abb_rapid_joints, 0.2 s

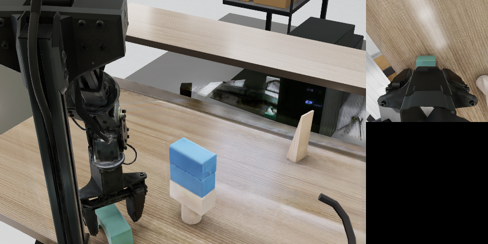R joints 30 -7 53 -1 42 -30, 169 100 31, 0 1 -100, 87 -50 0, 51. Camera -229 -254 502, 73 44 -52, 52 -85 0
MoveAbsJ [30.5,-6.6,52.8,-0.8,42.3,-29.8], vmax, fine, tool0;
g_MoveTo 51.3;

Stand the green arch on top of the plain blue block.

MoveAbsJ [30.1,-4.8,53.4,-0.9,39.9,-30.2], vmax, fine, tool0;
